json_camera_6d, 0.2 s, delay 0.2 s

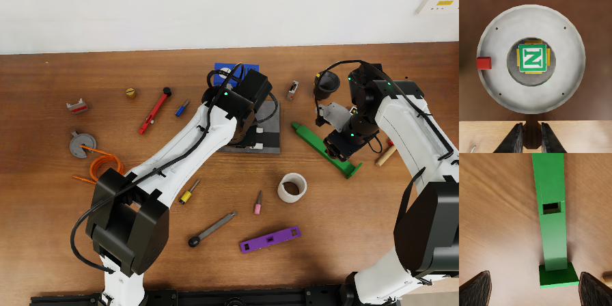R 277 -13 739, 1 34 94, 79 -58 21, 60. L 9 -36 739, 1 14 99, 100 5 -2, 16. Camera 787, 1 -37 -93
{"right": {"position": [0.277, -0.013, 0.739], "rotation": [-0.612, -0.741, 0.276, 0.791, -0.576, 0.207], "gripper": 0.060}, "left": {"position": [0.009, -0.036, 0.739], "rotation": [0.050, -0.989, 0.139, 0.999, 0.048, -0.017], "gripper": 0.016}}

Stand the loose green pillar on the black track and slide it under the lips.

{"right": {"position": [0.306, -0.006, 0.765], "rotation": [-0.682, -0.567, 0.461, 0.714, -0.654, 0.250], "gripper": 0.060}, "left": {"position": [0.009, -0.036, 0.739], "rotation": [0.049, -0.989, 0.139, 0.999, 0.047, -0.018], "gripper": 0.000}}
